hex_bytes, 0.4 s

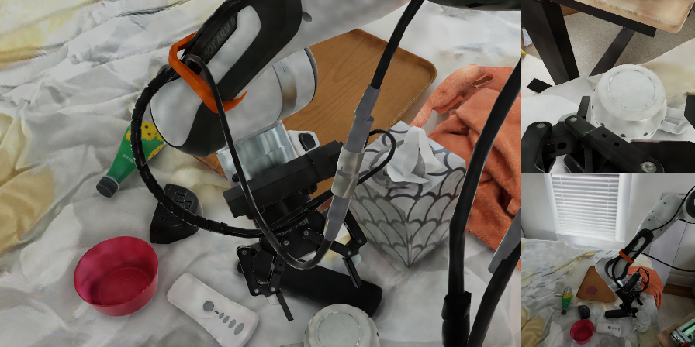R -66 771 381, 30 65 -70, -93 3 -38, 88. Camera 862, -15 79 60, 98 18 0

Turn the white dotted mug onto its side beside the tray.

7F67F69257F38267EE000
